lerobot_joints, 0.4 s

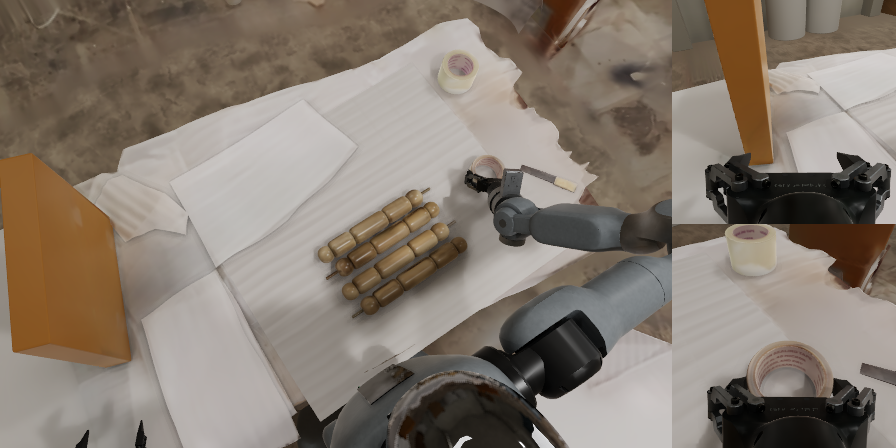R joints -74 10 -15 98 103 17 36, 366 -595 26, 56 -43 -71, -60 -80 0, 93. L joints 111 -67 -91 -114 -14 27 68, 305 462 233, 76 -31 -57, -40 -92 -3, 102. Camera 121 62 1306, 26 -17 -95, -55 -83 0
{"right_j1.pos": -74.4, "right_j2.pos": 10.4, "right_j3.pos": -15.2, "right_j4.pos": 97.7, "right_j5.pos": 103.0, "right_j6.pos": 16.7, "right_j7.pos": 36.3, "right_grip.pos": 92, "left_j1.pos": 111.0, "left_j2.pos": -66.9, "left_j3.pos": -91.2, "left_j4.pos": -114.3, "left_j5.pos": -14.4, "left_j6.pos": 27.2, "left_j7.pos": 68.4, "left_grip.pos": 100}

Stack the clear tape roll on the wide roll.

{"right_j1.pos": -74.8, "right_j2.pos": 8.2, "right_j3.pos": -14.9, "right_j4.pos": 99.5, "right_j5.pos": 104.3, "right_j6.pos": 17.3, "right_j7.pos": 36.5, "right_grip.pos": 74, "left_j1.pos": 111.0, "left_j2.pos": -66.9, "left_j3.pos": -91.2, "left_j4.pos": -114.3, "left_j5.pos": -14.4, "left_j6.pos": 27.2, "left_j7.pos": 68.4, "left_grip.pos": 100}
